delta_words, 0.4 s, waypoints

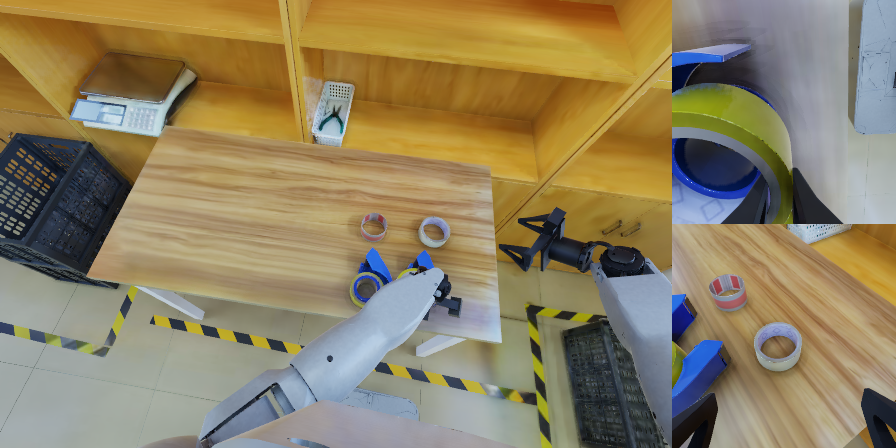R 435 734 347, -64 50 58, 68 0 74, 90. L 202 877 217, 3 100 7, -30 8 -95, 15. Base. Head 11 63. Camera 947, 0 89 46, 100 0 0

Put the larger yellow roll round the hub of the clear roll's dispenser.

R right 0 open 1 L right 2 down 2 near 1 tipnear 1 close 15 B500500500 E500501
